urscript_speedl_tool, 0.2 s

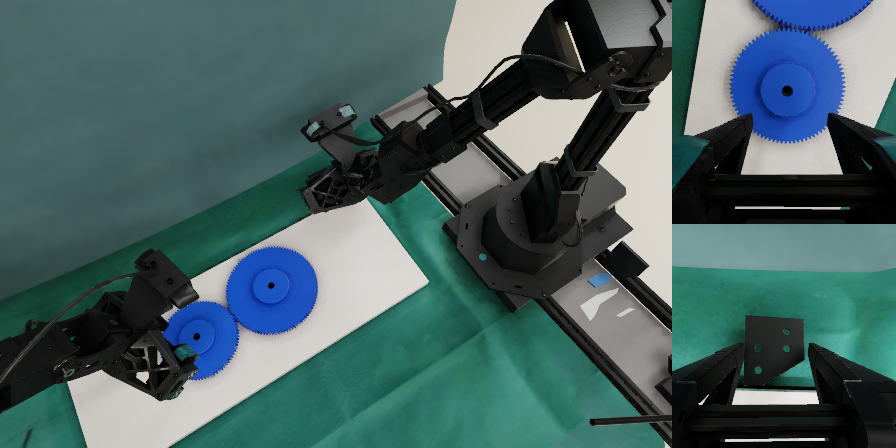R -15 653 440, -36 75 56, 83 -2 56, 49. L -225 614 140, 24 93 27, 75 0 -66, 56. Camera 699, 0 88 47, 100 0 0

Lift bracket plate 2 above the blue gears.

speedl(in_tool([0.013, 0.004, -0.023, 0.00, 0.00, 0.00]), a=5) # right
rq_move(230) # right
speedl(in_tool([0.000, 0.000, 0.000, 0.00, 0.00, 0.00]), a=5) # left
rq_move(0) # left
